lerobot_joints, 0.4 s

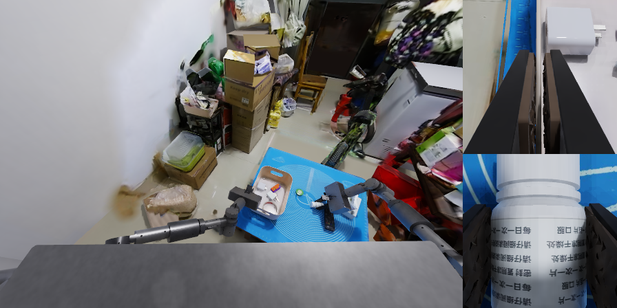R joints 104 -78 -83 -44 64 69 -107, 467 -506 25, 7 40 -91, 98 -18 0, 34. L joints 57 127 -39 -37 45 35 -87, 520 -112 107, 67 -38 -64, -45 -89 7, 2. Torso joints 128. Base. Camera 84 1 912, 66 0 -75, -1 -100 -1
{"right_j1.pos": 103.6, "right_j2.pos": -78.1, "right_j3.pos": -82.8, "right_j4.pos": -43.7, "right_j5.pos": 64.3, "right_j6.pos": 68.7, "right_j7.pos": -106.7, "right_grip.pos": 44, "left_j1.pos": 56.6, "left_j2.pos": 127.5, "left_j3.pos": -38.5, "left_j4.pos": -37.2, "left_j5.pos": 44.7, "left_j6.pos": 35.0, "left_j7.pos": -87.2, "left_grip.pos": 3, "t1.pos": 128.2, "forward.pos": 0.0, "left.pos": 0.0, "turn_left.pos": 0.0}

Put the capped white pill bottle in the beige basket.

{"right_j1.pos": 103.2, "right_j2.pos": -78.0, "right_j3.pos": -82.7, "right_j4.pos": -45.3, "right_j5.pos": 63.9, "right_j6.pos": 69.3, "right_j7.pos": -105.5, "right_grip.pos": 0, "left_j1.pos": 56.6, "left_j2.pos": 127.5, "left_j3.pos": -38.5, "left_j4.pos": -37.2, "left_j5.pos": 44.7, "left_j6.pos": 35.0, "left_j7.pos": -87.2, "left_grip.pos": 0, "t1.pos": 128.2, "forward.pos": 0.0, "left.pos": 0.0, "turn_left.pos": 0.0}
